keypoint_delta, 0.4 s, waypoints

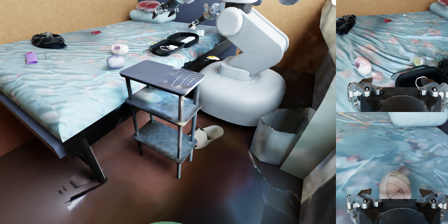R 230 375 1880, -60 57 56, 68 0 73, 103. L -45 162 1051, -51 56 65, 79 1 61, 103. Camera 407, -1 61 79, 100 2 0

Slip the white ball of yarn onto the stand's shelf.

R499502501506499503494500493
